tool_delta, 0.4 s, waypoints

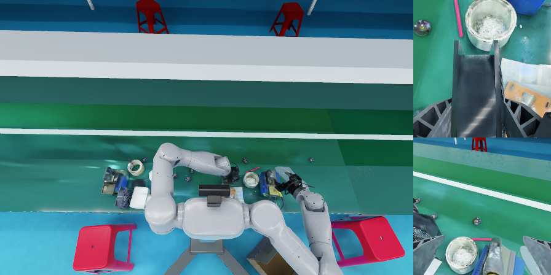R 440 1140 374, -31 57 76, 93 1 38, 82. L 183 1310 425, 35 93 7, 21 0 -98, 40. Camera 1436, 2 88 48, 100 -2 0

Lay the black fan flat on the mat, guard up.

L507497470500501500460
